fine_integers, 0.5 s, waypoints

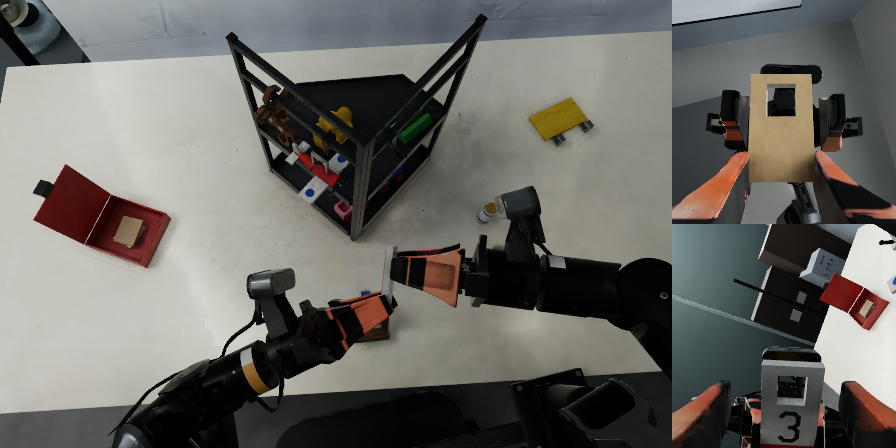R 185 -21 377, 25 95 -17, 30 -25 -92, 72. L 148 9 354, 31 -89 34, -28 25 93, 39. Camera 73 59 874, 31 -2 -95, -8 -100 -1
18504,-2080,37709,-17649,-929,-4518,7188,14819,872,35446,12379,908,4504,3937

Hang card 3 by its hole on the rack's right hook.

19125,-1064,37237,-17645,-735,-4402,7198,14817,872,35438,12378,915,4497,3322
